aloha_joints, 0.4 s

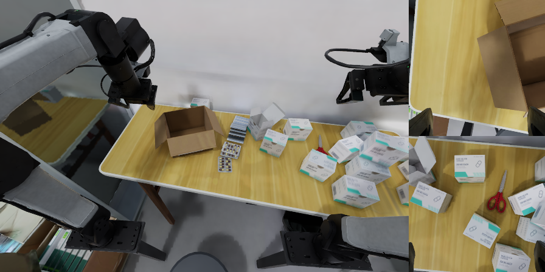R joints -14 77 97 -84 -6 -10, 275 -358 308, 45 -1 -89, -3 -100 -1, 98. L joints -20 91 95 -79 -11 -19, 320 233 239, 31 10 -95, 3 -100 -9, 77. Camera -75 -2 570, 64 6 -76, 6 -100 -3
[-0.341, 1.586, 1.665, -1.379, -0.199, -0.329, 0.78, -0.244, 1.347, 1.695, -1.458, -0.103, -0.179, 1.00]

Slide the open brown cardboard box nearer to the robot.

[-0.510, 1.902, 1.736, -1.335, -0.342, -0.734, 0.64, -0.244, 1.347, 1.695, -1.458, -0.103, -0.179, 1.00]
